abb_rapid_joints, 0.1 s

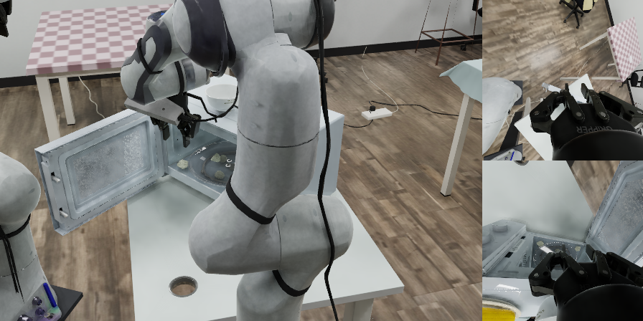R joints 28 -3 12 -134 -7 143 54, 426 82 229, 21 7 -97, 15 98 10, 55. L joints -20 -78 7 -144 32 86 74, 227 371 522, 40 33 -85, 90 2 43, 35. Camera -612 -411 852, 82 25 -52, 30 -95 0
T_ROB_R: MoveAbsJ [28.5,-2.9,12.2,-134.2,-7.2,143.5,54.2], vmax, fine, tool0;
T_ROB_R: g_MoveTo 54.5;
T_ROB_L: MoveAbsJ [-20.1,-78.0,6.7,-143.7,32.2,86.3,74.0], vmax, fine, tool0;
T_ROB_L: g_MoveTo 34.9;

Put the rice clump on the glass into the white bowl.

T_ROB_R: MoveAbsJ [29.2,3.1,14.5,-132.2,-24.3,144.8,73.3], vmax, fine, tool0;
T_ROB_L: MoveAbsJ [-23.7,-75.2,8.1,-141.4,35.6,86.6,82.0], vmax, fine, tool0;
T_ROB_L: g_MoveTo 35.5;
